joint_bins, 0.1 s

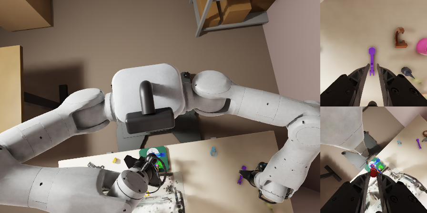R joints -124 49 150 -129 60 19 66, 203 -32 323, -16 21 -96, 71 71 4, 16. L joints -34 -32 79 -89 94 -36 18, 375 432 51, 6 1 -100, 52 85 4, 24. Camera 113 18 1047, -16 2 -99, 14 99 0

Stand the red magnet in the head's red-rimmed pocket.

120 130 122 124 121 128 116 0 128 128 128 128 128 128 128 78
